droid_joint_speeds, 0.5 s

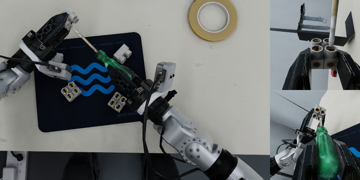R joints -15 -34 42 -22 86 -4 -7, 274 18 100, 71 70 -7, 31 -40 -86, 23. L joints -55 57 -76 35 23 -30 49, 377 118 99, 70 -70 8, 1 -10 -99, 32. Camera 143 4 728, 14 -4 -99, -1 -100 4

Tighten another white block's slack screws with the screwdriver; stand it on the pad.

[-0.20, -0.21, 0.18, -0.13, -0.99, 0.07, -0.29, 1.00, -0.01, 0.00, 0.00, 0.01, -0.01, -0.03, -0.01, 1.00]
